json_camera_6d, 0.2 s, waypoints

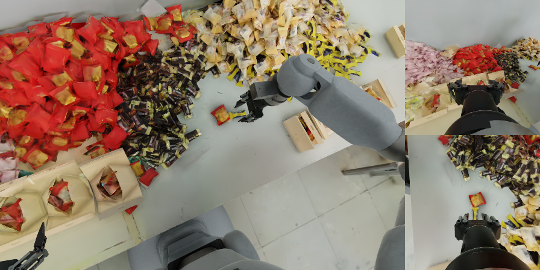R 126 -74 851, -37 23 90, -22 -96 15, 49. L -406 198 528, -21 -68 71, 97 -8 21, 102. Camera 801, 19 -20 -96
{"right": {"position": [0.126, -0.074, 0.851], "rotation": [-0.900, 0.143, -0.411, -0.221, -0.964, 0.150], "gripper": 0.049}, "left": {"position": [-0.406, 0.198, 0.528], "rotation": [0.090, -0.732, -0.676, 0.974, -0.078, 0.214], "gripper": 0.102}}

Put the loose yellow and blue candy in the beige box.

{"right": {"position": [0.122, -0.073, 0.860], "rotation": [-0.901, 0.141, -0.411, -0.219, -0.964, 0.151], "gripper": 0.048}, "left": {"position": [-0.406, 0.198, 0.528], "rotation": [0.090, -0.732, -0.676, 0.974, -0.078, 0.214], "gripper": 0.102}}
